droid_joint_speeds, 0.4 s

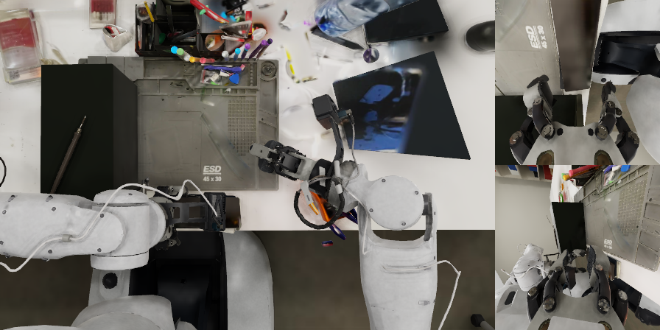R joints -101 -48 103 -107 16 9 68, 343 -229 175, 37 82 -44, -10 -43 -90, 36. L joints 30 -80 1 -103 39 3 -82, 219 -64 79, 0 -14 -99, -100 -2 1, 90. Camera 288 -202 861, 4 -1 -100, 1 -100 1

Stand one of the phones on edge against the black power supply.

[0.00, 0.01, 0.00, 0.00, 0.01, 0.00, -0.01, 0.71, -0.01, 0.00, 0.03, 0.02, 0.00, 0.01, 0.03, 0.25]
